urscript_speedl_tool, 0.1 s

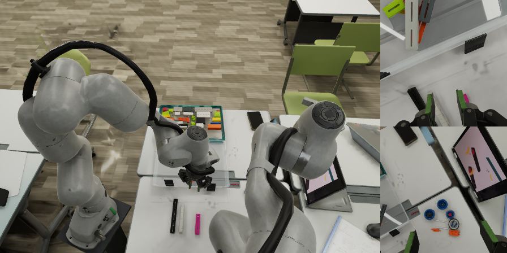R 355 714 566, 16 88 45, 92 2 -38, 87. L 18 1007 577, -1 100 -1, 95 1 -32, 34. Camera 1109, 0 74 68, 100 0 0

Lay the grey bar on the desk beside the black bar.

speedl(in_tool([0.000, 0.000, 0.000, 0.00, 0.00, 0.00]), a=5) # right
rq_move(0) # right
speedl(in_tool([0.201, -0.118, -0.005, 0.01, -0.03, 0.45]), a=5) # left
rq_move(157) # left
